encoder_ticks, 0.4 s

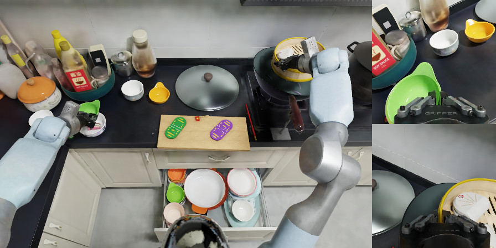R joints -103 -67 33 36 125 -26 -47, 799 -385 236, 76 21 -62, 41 -89 20, 9. L joints 62 54 -22 -98 -114 20 17, 587 403 128, 73 -7 -68, -36 -89 -29, 8. Camera 2 18 891, 58 0 -82, 0 -100 0
876,1283,2421,2462,3474,1750,1513,9,2755,2662,1799,931,752,2277,2239,8

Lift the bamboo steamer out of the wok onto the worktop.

879,1282,2421,2464,3476,1751,1514,0,2755,2662,1799,931,752,2277,2239,0
